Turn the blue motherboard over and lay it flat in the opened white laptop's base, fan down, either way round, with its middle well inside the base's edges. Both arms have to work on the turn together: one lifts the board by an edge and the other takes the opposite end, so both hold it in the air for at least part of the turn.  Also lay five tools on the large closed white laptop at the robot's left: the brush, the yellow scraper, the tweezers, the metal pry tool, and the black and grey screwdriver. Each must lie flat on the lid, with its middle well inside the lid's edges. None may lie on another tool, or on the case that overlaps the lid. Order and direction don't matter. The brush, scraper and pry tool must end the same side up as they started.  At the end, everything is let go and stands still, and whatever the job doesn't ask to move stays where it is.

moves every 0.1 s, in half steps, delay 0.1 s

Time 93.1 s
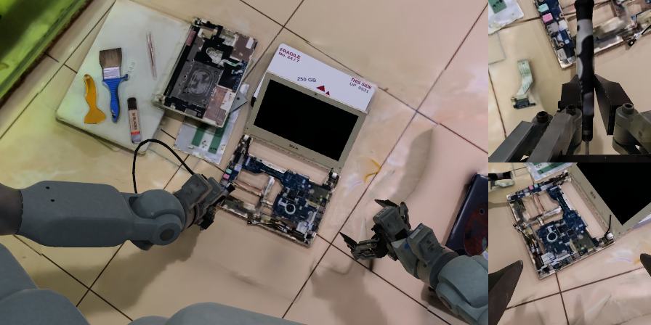C575 R556817306454571553575500566101e631705209 L481843317527593524569499428014e388718292

L461492576502480501490
L475496549502488501490
L474498547500486500490
L470496556499482498490
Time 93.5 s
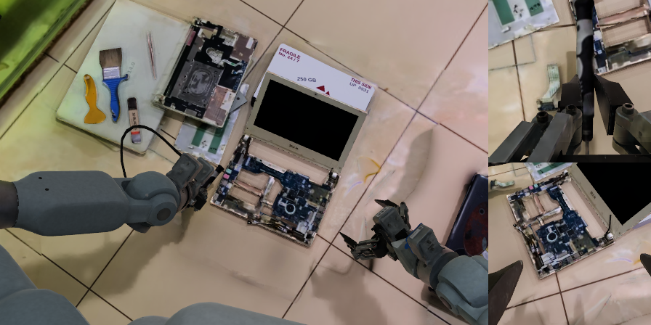C575 R556817306454571553575500566101e631705209 L476842327524593527577499436014e387717292

L461492576502478499490
L473496549501486502490
L474498547501488502490
L468498555500484500490
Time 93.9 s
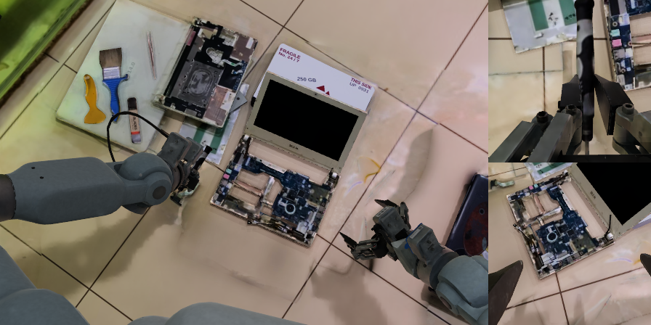C575 R556817306454571553575500566101e631705209 L470842338520593529584499445014e386716292

L465496573502480499490
L476496548502486499490
L476498546500486500490
L472500554500484500490
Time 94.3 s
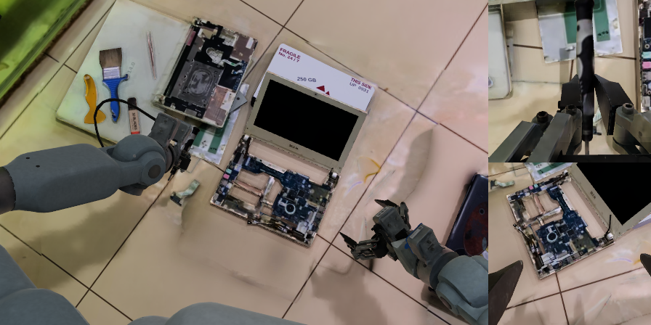C575 R556817306454571553575500566101e631705209 L465842348517593532589499455014e387716293

L463498575502480501490
L478498548500486500490
L478500546500486500490
L470502556500484500490
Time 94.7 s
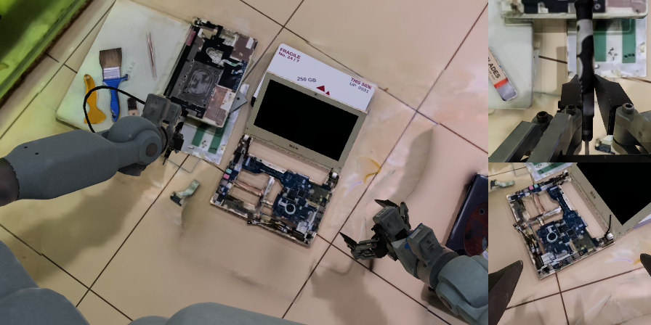C575 R556817306454571553575500566101e631705209 L459842358513593533594499466014e388716294

L462500571500480500490
L475498549500486500490
L476500546501488502490
L472506554500484500490
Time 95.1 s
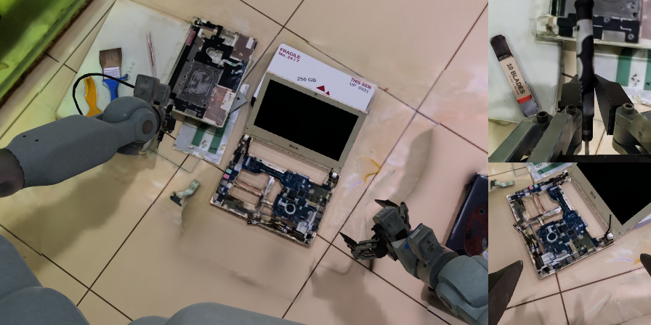C575 R556817306454571553575500566101e631705209 L454842369510594534597499476014e391717296

L462504571502478499490
L470502548500486500490
L476504546501488502490
L472508556500482500490
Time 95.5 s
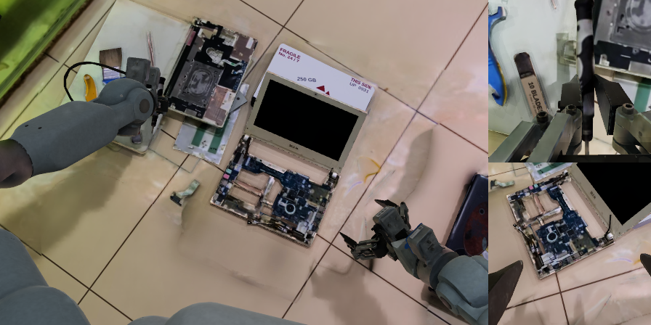C575 R556817306454571553575500566101e631705209 L448843379506594535599499487014e395719298

L464508569500478500490
L468504549501486502490
L471508546501486502490
L471518552500484500490
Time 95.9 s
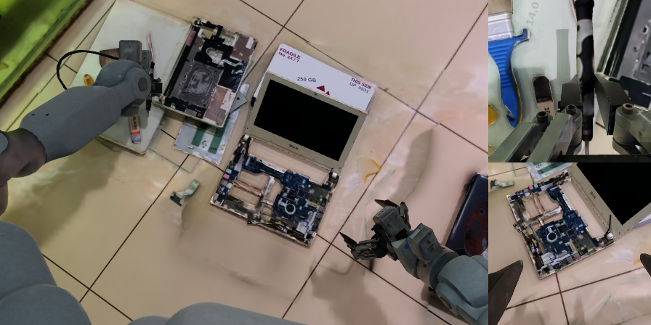C575 R556817306454571553575500566101e631705209 L444844388502594535600499497014e400721301

L466518564502480499490
L467512545500484500490
L475520530500488500490
L481528526500488500490
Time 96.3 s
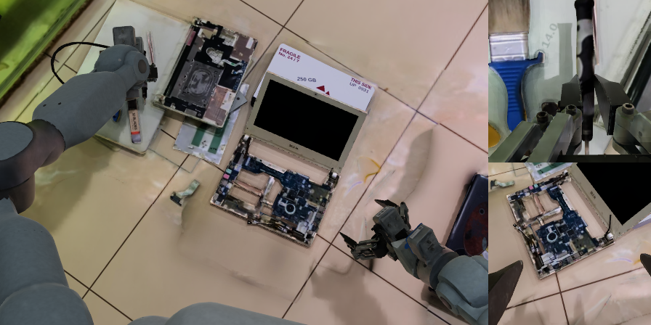C575 R556817306454571553575500566101e631705209 L439848398498594535600499509014e410724305

L486524517500490500490
L487526504
L491528498
L496528495
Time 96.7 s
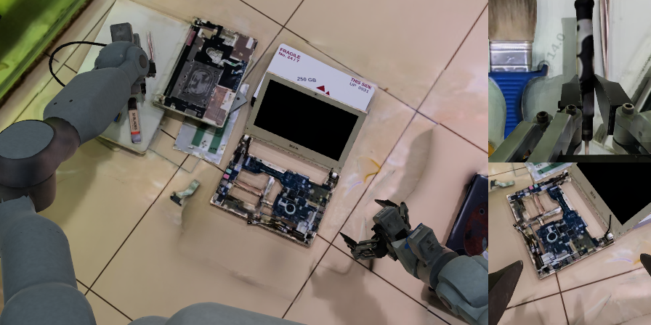C575 R556817306454571553575500566101e631705209 L437853402497593535599498514014e416727306

L495522497
L491518498
L495516497
L494516495
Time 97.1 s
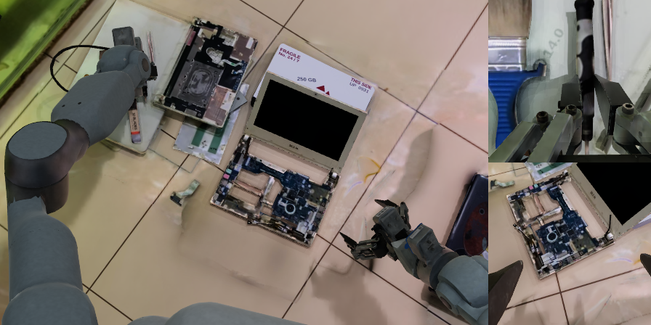C575 R556817306454571553575500566101e631705209 L437856402496593535599498514014e420730306

L497516497
L497514497
L495512497
L495508497
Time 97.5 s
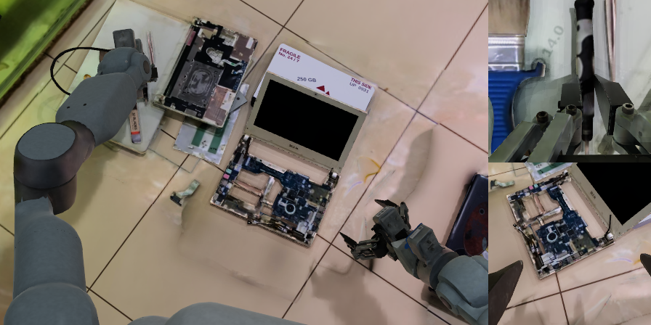C575 R556817306454571553575500566101e631705209 L437859402496593536599498514014e423731306

L496504495
L499504496
L499504496
L499504496
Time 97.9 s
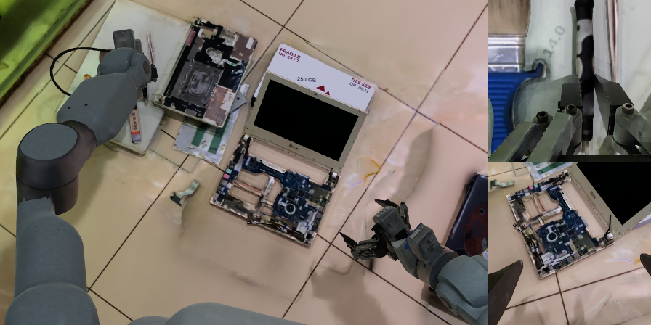C575 R556817306454571553575500566101e631705209 L437859402496593536599499514014e424731306

L498502494
L498502494
L499504496
L497504497
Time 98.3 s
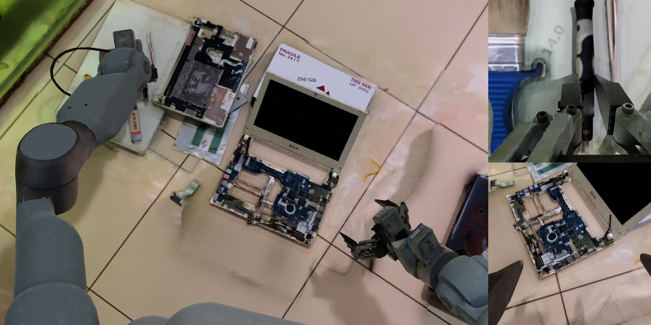C575 R556817306454571553575500566101e631705209 L437859402496593535599499514014e423731306

L497504497
L499504496
L499504496
L501504496
L501504496
L499502496
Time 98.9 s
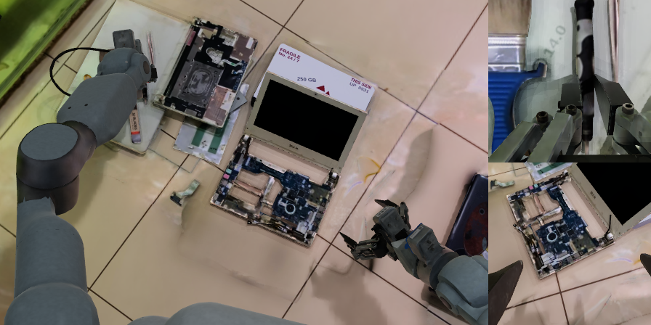C575 R556817306454571553575500566101e631705209 L437859402496593535599499514014e424731306

hold
hold
hold
hold
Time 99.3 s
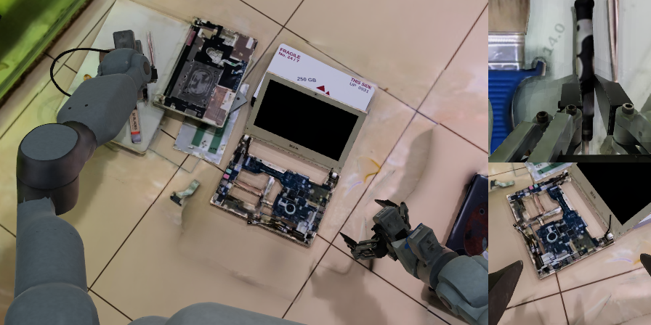C575 R556817306454571553575500566101e631705209 L437859401496593535599499514014e423731306

L495500497500500500515
L493498496500500500515
L493488498500500500513
L498478501
L506456498508500500500
